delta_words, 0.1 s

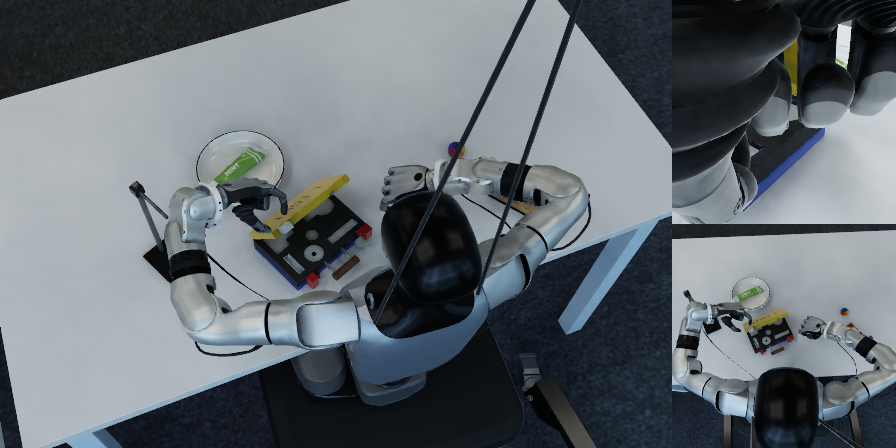R 115 1218 743, -14 91 -40, -98 -7 19, 0, tips -42 85 123, -38 98 123, -32 75 77, -47 78 73, -57 80 60. L -107 1114 665, 61 69 -40, 55 0 84, 36, tips 12 73 133, 10 122 131, 14 82 77, 29 84 75, 42 84 66. Camera 1305, 0 86 51, 100 0 0

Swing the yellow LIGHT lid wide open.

R right 0t500499501i500500500l500500500 L left 7 down 3 away 1 tipaway 2 ccw 10 tipright 4 open 8t500499500i500502500l500500500
